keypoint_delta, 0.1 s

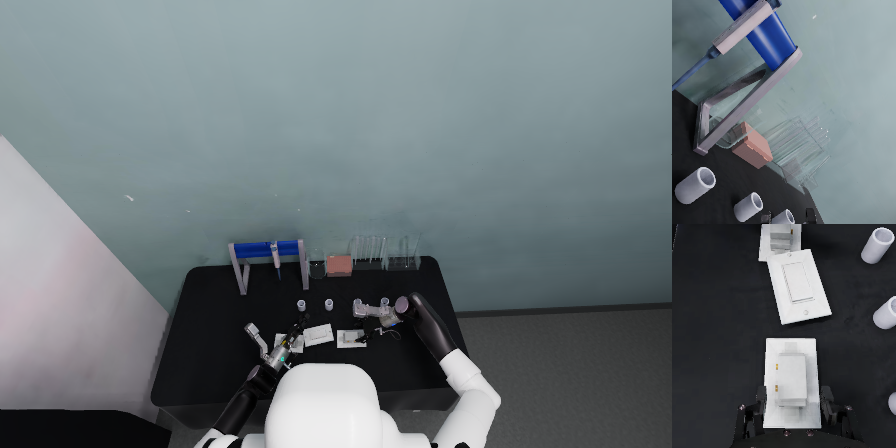R 92 1190 499, -64 77 -1, -1 0 100, 54. L -123 1135 529, 48 3 88, 52 -81 -26, 37. Camera 1265, 0 75 67, 100 0 0

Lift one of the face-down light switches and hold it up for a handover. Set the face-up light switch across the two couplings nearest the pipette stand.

R501499500500501495500501504 L551516450446514531476522501
